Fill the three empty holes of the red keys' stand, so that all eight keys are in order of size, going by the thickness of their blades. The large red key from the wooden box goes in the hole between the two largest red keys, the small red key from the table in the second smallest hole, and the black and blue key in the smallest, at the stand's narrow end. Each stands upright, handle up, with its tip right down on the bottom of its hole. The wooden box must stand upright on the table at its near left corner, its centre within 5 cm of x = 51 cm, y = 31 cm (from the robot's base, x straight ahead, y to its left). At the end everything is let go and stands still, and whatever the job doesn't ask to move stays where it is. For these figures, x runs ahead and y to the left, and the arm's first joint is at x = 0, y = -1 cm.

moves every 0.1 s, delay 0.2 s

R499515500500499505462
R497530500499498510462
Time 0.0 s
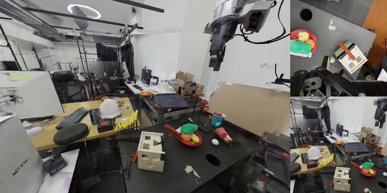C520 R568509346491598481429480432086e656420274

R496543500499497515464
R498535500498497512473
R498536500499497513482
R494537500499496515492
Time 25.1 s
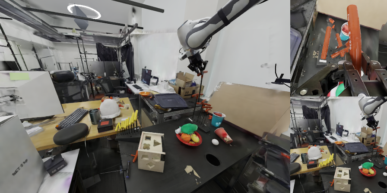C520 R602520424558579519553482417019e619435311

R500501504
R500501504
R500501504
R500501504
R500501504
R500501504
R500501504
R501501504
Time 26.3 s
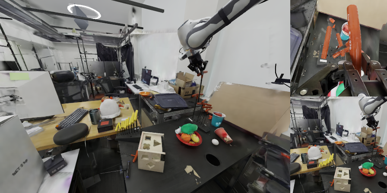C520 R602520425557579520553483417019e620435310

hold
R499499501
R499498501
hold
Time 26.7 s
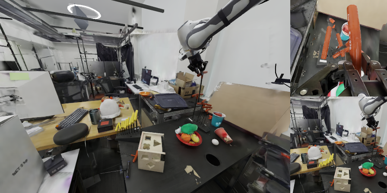C520 R602520425558579520553482417019e619435311

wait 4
R498500496
R496500492
R494500489501500499490
R492500485
R492501482
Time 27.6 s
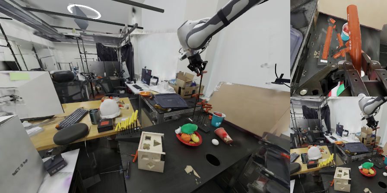C520 R601520425557579520553483417019e619435311

R493501479
R495501477500500498490
R497500476
R497499475500501498490
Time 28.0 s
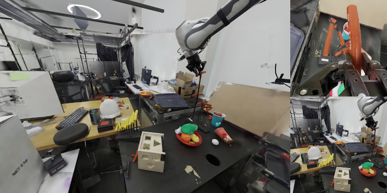C520 R598521423558578522553484417019e618435310

R497499475
R495499482500502498490
R495499489500503498490
R494500495500503498490
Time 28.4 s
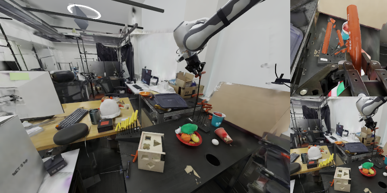C520 R596521421560577523553483417019e617435309

R496499497500503498490
R495500500499503498490
R494501501499503498490
R492502502499503498490
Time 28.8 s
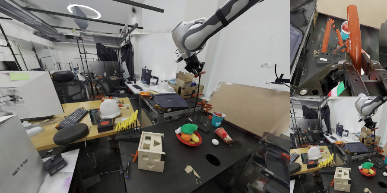C520 R594521420561576522551483416019e616436309

R492503502499504498490
R491504502499504499490
R493504500499504500490
R495503498499503501490
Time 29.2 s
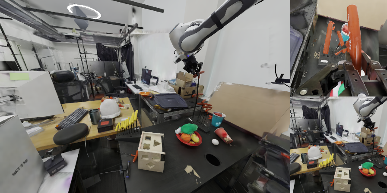C520 R593522422563574522550483415019e613438310

R497502496498503501490
R498501495498503501490
R499501494498503501490
R499501494498503502490
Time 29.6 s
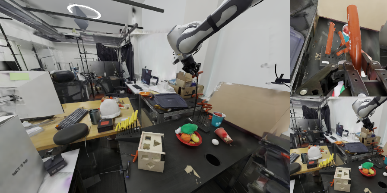C520 R592522423564573522549483415019e612440312

R499502495498502502490
R499501497
R500501498
hold
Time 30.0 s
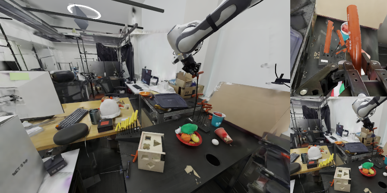C520 R592522422564574520548482414019e612440312

hold
hold
hold
hold
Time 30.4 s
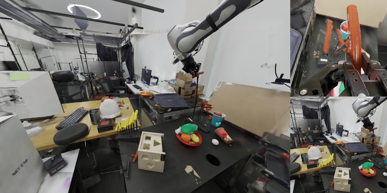C520 R592523422564574519547482414019e611441312

R500511502501501498490
R499522505502503497490
R499532507503504496490
R498539510504504495490
R502542514504504496490
R505542517504503497490
R512540519504503499490
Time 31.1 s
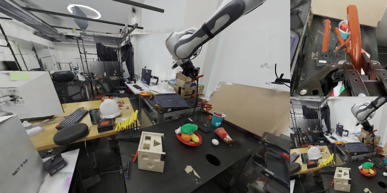C520 R592530422567572518543481412019e609444314

R517538520504503500490
R521536520503502500490
R522536519503502500490
R523536518503502500490
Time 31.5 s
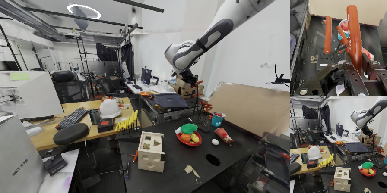C520 R596543425570570516539481410019e605450319

R522536516503502500490
R515526512503501500490
R507524508
R500522505
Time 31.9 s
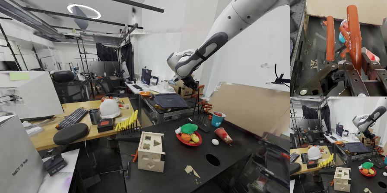C520 R603553429571569515537482409019e605455323

R497516503
R493515502
R490514500
R488513499
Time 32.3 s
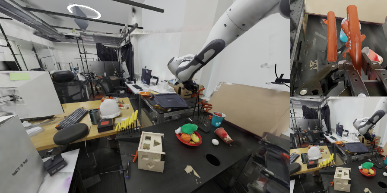C520 R604559430571569514536482408019e604458325

R490509501
R491508501
R492507502
R492508502
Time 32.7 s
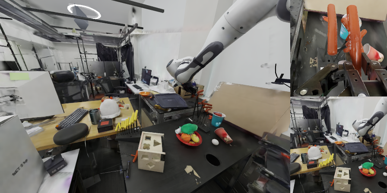C520 R602562429571569514536482408019e603459325

R491508501
R491509501
R492507502
R494505503
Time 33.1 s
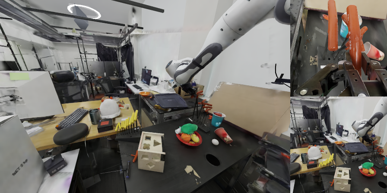C520 R601564428571569514536482408019e602460325

R495503503
R496501503
R497501503
R498501503
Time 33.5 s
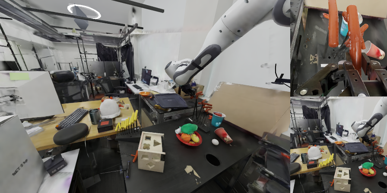C520 R600565428571569514536482408019e602461325

R500500502
hold
hold
hold
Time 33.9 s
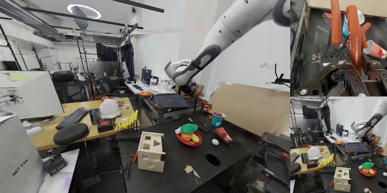C520 R598566428571569516537484408019e601461325

hold
hold
hold
hold
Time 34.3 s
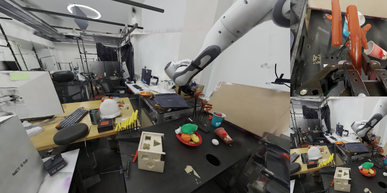C520 R599565429571569517537484408019e601462325

R499502498
R497504497
R496505497
R496506497
R497505498
R497505498
R498503499
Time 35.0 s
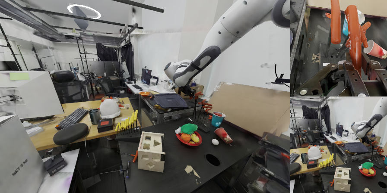C520 R598567428571569517537484408019e600462325

R498502500
hold
hold
hold
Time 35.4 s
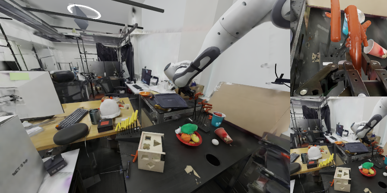C520 R598568428571569517537484408019e600462325

R499502501
R498503502
R497504501
R497505501
R496505501
R495504501
R494503502
R494503502
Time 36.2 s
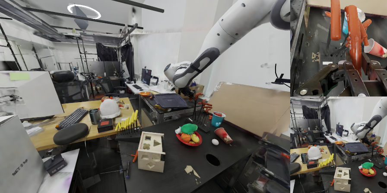C520 R598569427571569516537484408019e600463325

R494504502
R495504501
R495503501
R496502501
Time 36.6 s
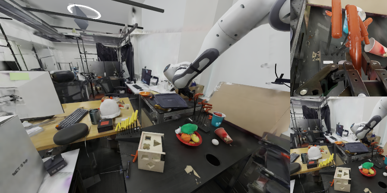C520 R597569427571569517537484408019e599463325

R497501501
R497501501
R497501501
R497500501
R497500501
R498500501
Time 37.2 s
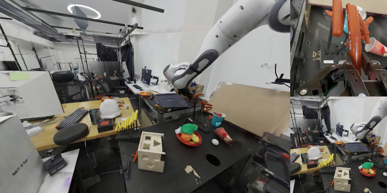C520 R596570427571569517537484408019e599464325

hold
hold
hold
hold
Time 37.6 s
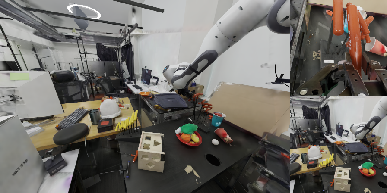C520 R596570427571568517537484408019e599465325

hold
hold
hold
hold
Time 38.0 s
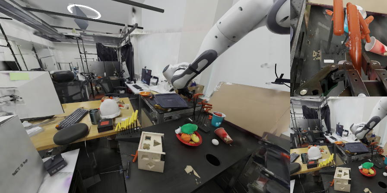C520 R596570428571569516537484408019e599465326

R508498501500499503490
R515496502499499507490
R525494504497497510490
R532491505495495513490
R537490504494492515490
R538491502493491516490
R535494499493493516490
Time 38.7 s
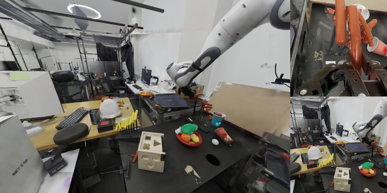C520 R601569431566574516539485409019e603461327

R530495496494494515490
R520497493495496511490
R514501492495495508490
R510505492495494506490
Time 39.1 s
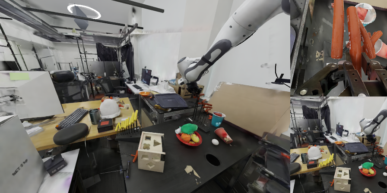C520 R611568435554583515544487411019e612454328

R506506490496494505490
R505508491496494504490
R503509490497495503490
R502507490497495503490
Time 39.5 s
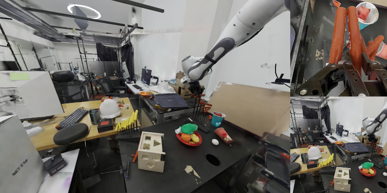C520 R614568436550585514547487413019e615452329

R502508490497494502490
R502510490497493502490
R502509490497493501490
R503509490498493501490
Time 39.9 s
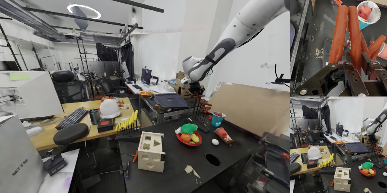C520 R614570436549586514549487414019e616452330

R503509491498493501490
R504507491498494501490
R504505492498495500490
R504504492499495500490
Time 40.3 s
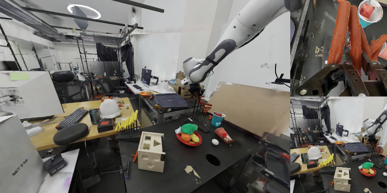C520 R614572435548587515552486415019e616452330

R504503493499495500490
R504503493499495500490
R504503492499496500490
R504503492499497500490
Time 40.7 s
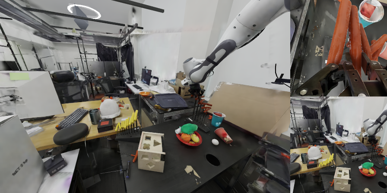C520 R614572435547587516552487416019e616452330

R504502492
R503502493
R503502495
R502502497
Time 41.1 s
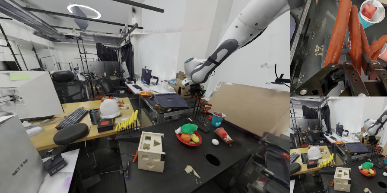C520 R615573435546587517555487418019e617451329

R501502499
hold
hold
hold
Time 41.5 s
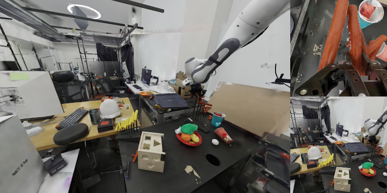C520 R615573433546587517555486418019e617450329

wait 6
R500502500500500499514
R500502500500500499507
R500502500500500499507
R499499502
R497495504
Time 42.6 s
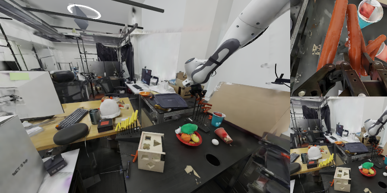C520 R616574433547587516555485418026e617450329

R497495504
R497495504
R498495504
R498495504
R499496504
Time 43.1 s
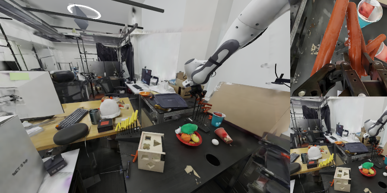C520 R616574433547587516555485418026e616451329

R500497502
R500498501
hold
hold
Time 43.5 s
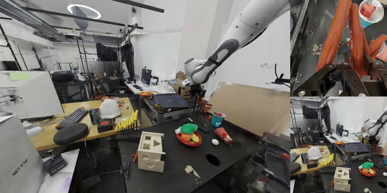C520 R615573433547587516556486418026e616451329

R495489497
R489478495
R484467492500501501500
R482459489500502502500
R493464486502509507500
R505473483504515511500
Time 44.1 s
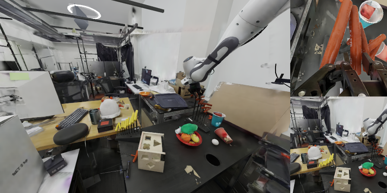C520 R612569434547586517556486418026e616450327

R516484480505520514508
R523492477505522516508
R523496477506522518506
R522497478507522519500
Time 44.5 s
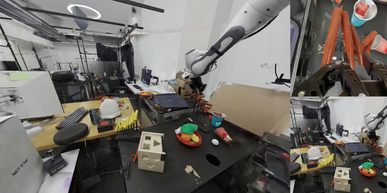C520 R612560432544589515545493411031e619444324

R521496478507522520500
R520495477508523520500
R519494477508523520500
R519493477508522519500
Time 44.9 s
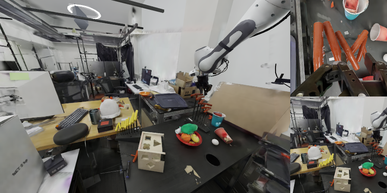C520 R620560429533594513524505403034e625439321

R518493477508522519500
R518493478508522519500
R518493478508522519500
R519494479509522518500
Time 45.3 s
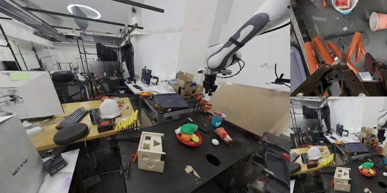C520 R627559425521597514500514401034e632434317

R518503481508521517500
R515510484508519516500
R510512487506514512500
R505514491504509508500
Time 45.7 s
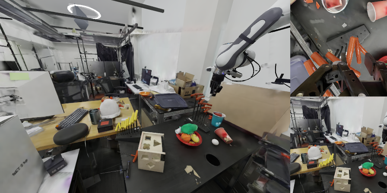C520 R633559422509598518476519405034e637431314

R499512495503504505500
R496512499502502504500
R497512501502500503500
R499513502
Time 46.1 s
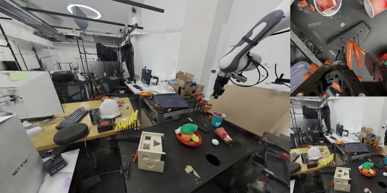C520 R636563420504598520465520408034e638431314

R500514503
R501513503
R501513504
R500509504
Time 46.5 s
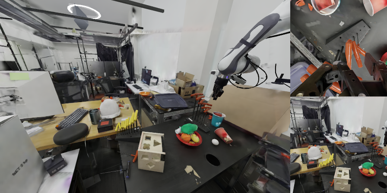C520 R635566420504598520464520409034e638432316

R500506504
R500504504
R500502504
R500502504
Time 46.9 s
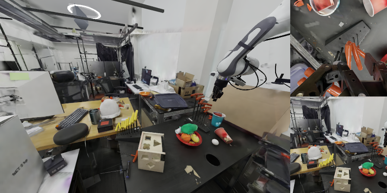C520 R635568419504598520464520409034e637433317

R500502503
R500502502
hold
hold
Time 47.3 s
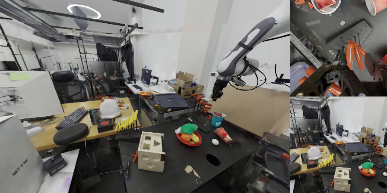C520 R635569420502598521465521409034e638433318

hold
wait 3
R500510503500501500500
R500519505500502500500
R500520505
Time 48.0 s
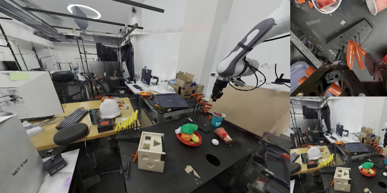C520 R635569421502598521465521409034e637433318

R500523507
R500522508
R500517507
R501515507
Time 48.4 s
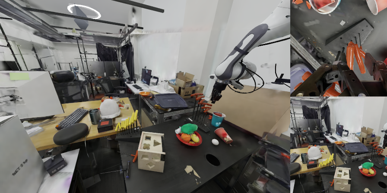C520 R635574421502598521464521409034e636436321

R501513506
R500511506
R500508505
R500507504
